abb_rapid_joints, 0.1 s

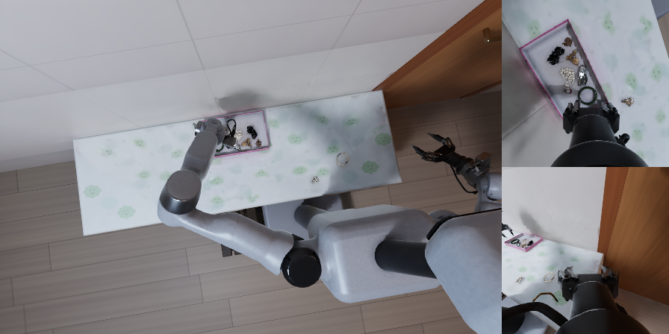R joints -120 58 82 114 31 -20 -51, 288 -438 231, 71 33 -62, 40 -92 -3, 88. L joints 143 36 -67 -84 -6 0 42, 446 426 69, 4 8 -100, -90 44 0, 50. Camera 212 297 1284, 8 -2 -100, -17 -99 0
T_ROB_R: MoveAbsJ [-120.0,57.5,82.5,113.9,30.7,-20.4,-50.7], vmax, fine, tool0;
T_ROB_R: g_MoveTo 87.8;
T_ROB_L: MoveAbsJ [143.4,35.9,-66.5,-83.7,-6.4,0.1,42.1], vmax, fine, tool0;
T_ROB_L: g_MoveTo 49.6;

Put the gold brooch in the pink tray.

T_ROB_L: MoveAbsJ [143.1,34.0,-66.7,-84.4,-9.0,2.6,43.2], vmax, fine, tool0;
T_ROB_L: g_MoveTo 50.9;
